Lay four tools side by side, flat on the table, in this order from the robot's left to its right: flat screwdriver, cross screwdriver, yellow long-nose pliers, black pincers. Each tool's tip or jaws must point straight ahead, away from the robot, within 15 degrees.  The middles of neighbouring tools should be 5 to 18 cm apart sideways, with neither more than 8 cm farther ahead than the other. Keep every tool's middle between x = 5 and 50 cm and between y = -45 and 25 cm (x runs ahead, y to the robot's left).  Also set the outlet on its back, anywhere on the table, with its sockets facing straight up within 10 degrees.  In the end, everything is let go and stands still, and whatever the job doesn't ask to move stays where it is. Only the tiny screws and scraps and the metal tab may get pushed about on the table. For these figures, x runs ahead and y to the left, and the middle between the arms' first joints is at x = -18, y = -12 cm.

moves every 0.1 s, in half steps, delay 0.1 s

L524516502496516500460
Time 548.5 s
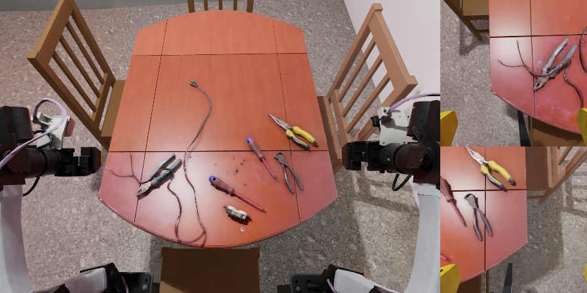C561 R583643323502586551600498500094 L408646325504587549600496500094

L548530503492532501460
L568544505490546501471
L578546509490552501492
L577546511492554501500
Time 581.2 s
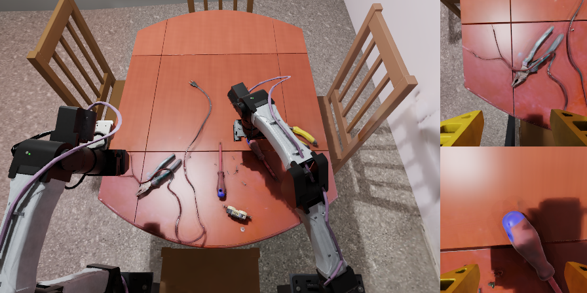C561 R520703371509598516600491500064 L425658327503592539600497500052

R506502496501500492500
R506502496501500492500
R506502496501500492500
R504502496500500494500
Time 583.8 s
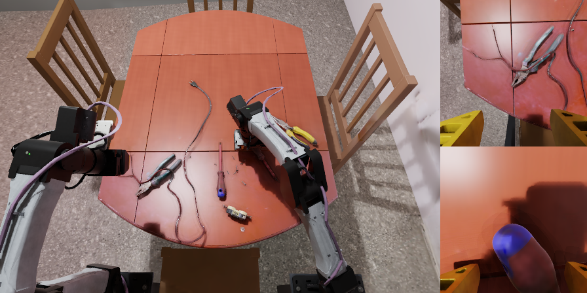C561 R522716370513598515599486502064 L425658327503592539600497500052

R503506510500498502494
R502506506500498502488
R498504504500500502488
R494502502500500502488
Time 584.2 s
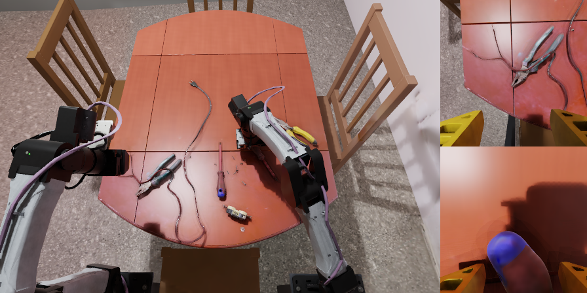C561 R523717371513598515599486502050 L425658327503592539600497500052

R494502500500500502488
R494500502500500500488
R494498502500500500488
R496498500500500500488
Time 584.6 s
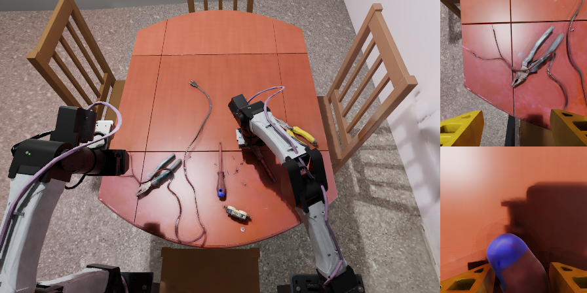C561 R522717372513598516599487502040 L425658327503592539600497500052

R500500496498500500488
R502500494498500500494
R502500494498500500494
R500484494498500500494
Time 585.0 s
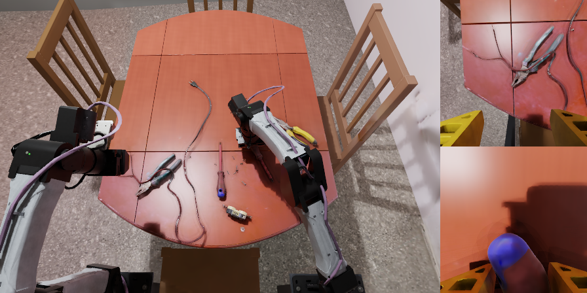C561 R522717372513598516599487502040 L425658327503592539600497500052

R500466494498500500504
R502442496
R502424500
R504442496
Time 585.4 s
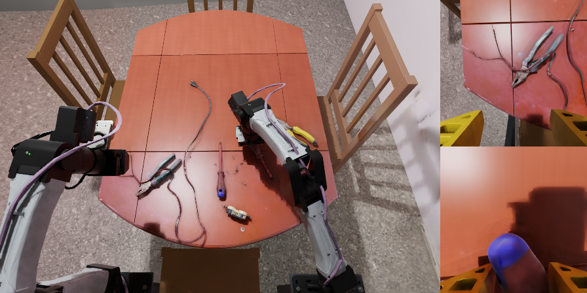C561 R522710373511598517599488502040 L425658327503592539600497500052

R507472488
R509498485492500495500
R509502489494500496500
R504500494
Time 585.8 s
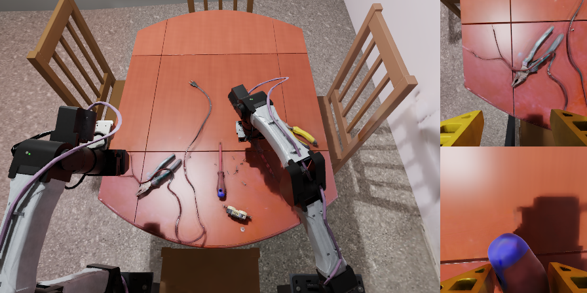C561 R522707372512598515599487502040 L425658327503592539600497500052

R504496498
R502496500
R502496502
R502496502
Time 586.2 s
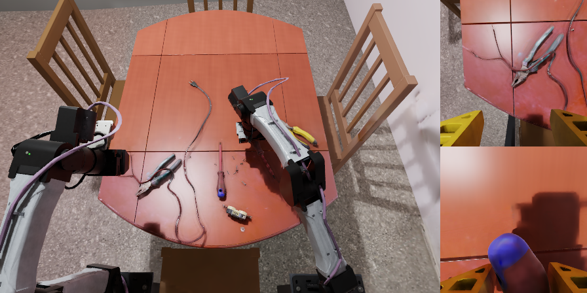C561 R522707371512598514599487503040 L425658327503592539600497500052

R502496504
R502496504
R500496504
hold
R502504498
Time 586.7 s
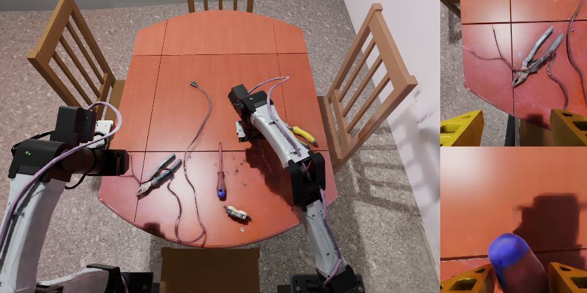C561 R522706372512598515599488502040 L425658327503592539600497500052

R504506498
R504504498
R502504498
R501504488498484502500
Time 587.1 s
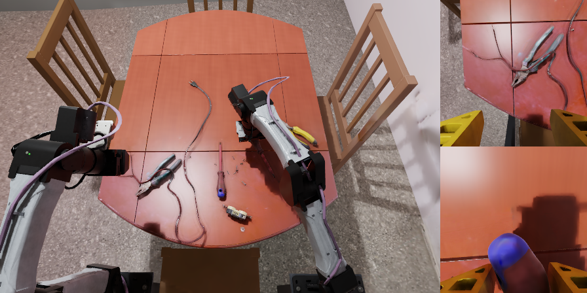C561 R522706372512598515599487502040 L425658327503592539600497500052

R499502478498468504500
R498492472497454508500
R483452487509448517500
R472428502516444523500
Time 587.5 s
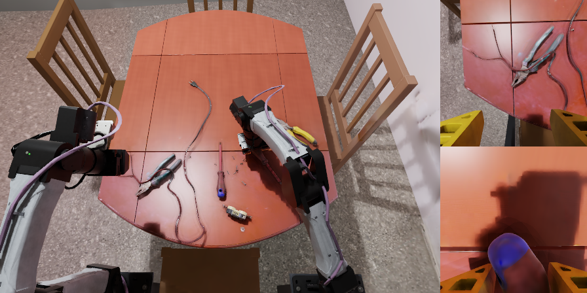C561 R525715363515599505597484520040 L425658327503592539600497500052

R472428502514442525500
R474444494510442523500
R479458487505442520500
R483462483503442518500
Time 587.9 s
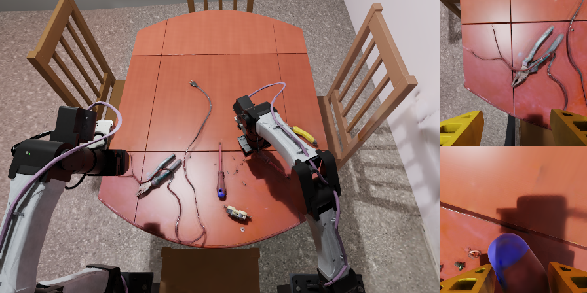C561 R524711360506599508589491545040 L425658327503592539600497500052

R481458485503440518500
R481454483505440518500
R481452481503440518500
R483454479503440518500
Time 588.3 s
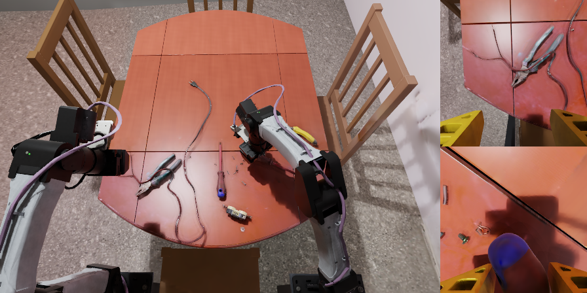C561 R524711355502600505573496568040 L425658327503592539600497500052

R483456479501440518500
R486460473499442516500
R484460471499442516500
R486460467497442514500
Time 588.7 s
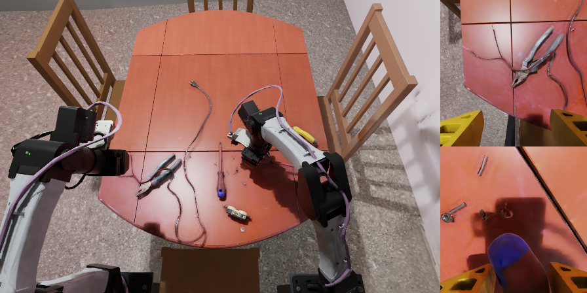C561 R524711352498600501553500585040 L425658327503592539600497500052

R486460463495440514500
R487460461495440514500
R487462457493440512500
R487462455493440512500
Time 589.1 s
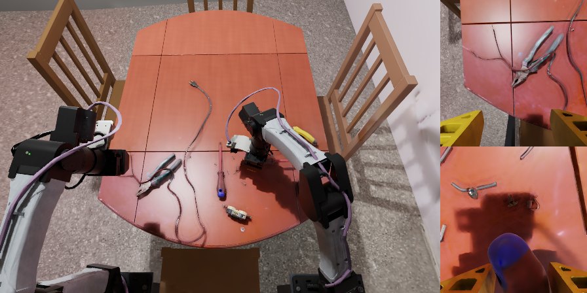C561 R524711347497600496528504596040 L425658327503592539600497500052

R487462455493440510500
R487462453491440509500
R485464451491440509500
R485464449491440507500
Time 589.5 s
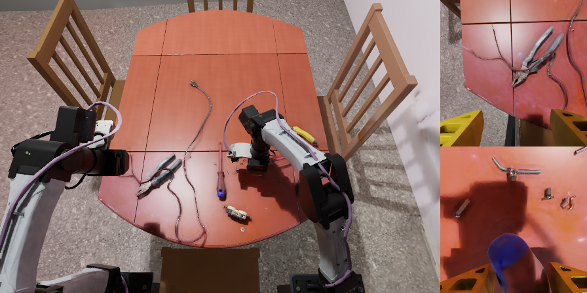C561 R525710343500600491501509600040 L425658327503592539600497500052

R485466449491440507500
R487466449491440507500
R489466449492440505500
R495466450492440503500
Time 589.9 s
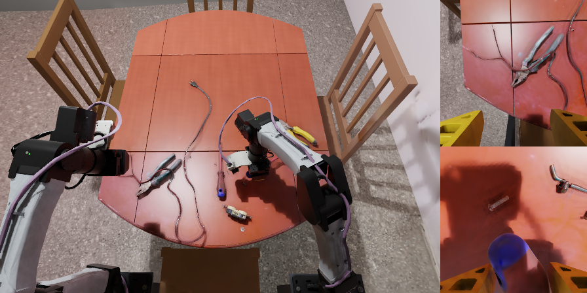C561 R525711338503599487474514596040 L425658327503592539600497500052

R497466452494440502500
R497466452494442500500
R499468452494442500500
R499470452494442500500
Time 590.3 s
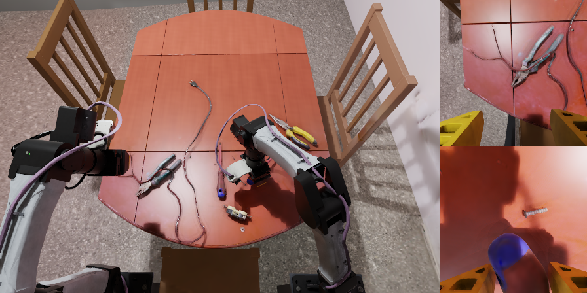C561 R524711333509598485449517584040 L425658327503592539600497500052

R501470452494442498500
R503470454494442498500
R501470454496442498500
R505484454496442498500
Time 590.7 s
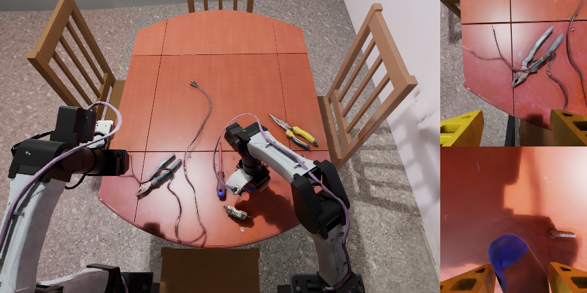C561 R525711328516598486428521566040 L425658327503592539600497500052

R505494458496446498500
R502494474500460502500
R497498488502472504500
R496496496504482506500
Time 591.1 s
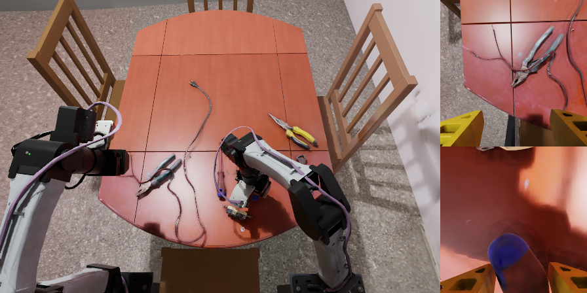C561 R526714323522596486417526549040 L425658327503592539600497500052

R494496496503486508500
R494490496503490508500
R494492494503490508500
R494498494502492506500
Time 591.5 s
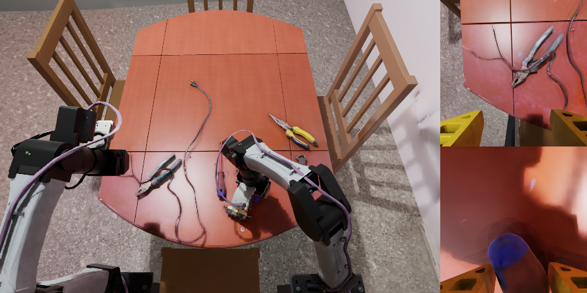C561 R527715324522597488414525545040 L425658327503592539600497500052

R492498493502494506500
R492500493500494504500
R495502492500494506500
R495502492500496506500
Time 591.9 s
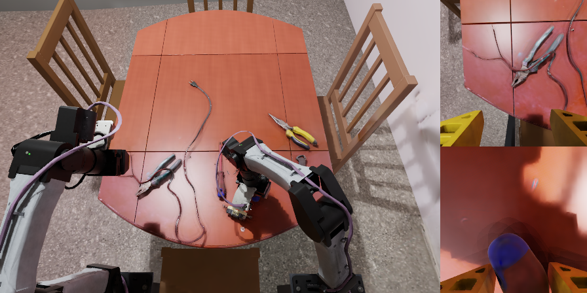C561 R527715324522597490413524544039 L425658327503592539600497500052

R495502492500496506500
R493502491
R493502491
R492502495498498504521
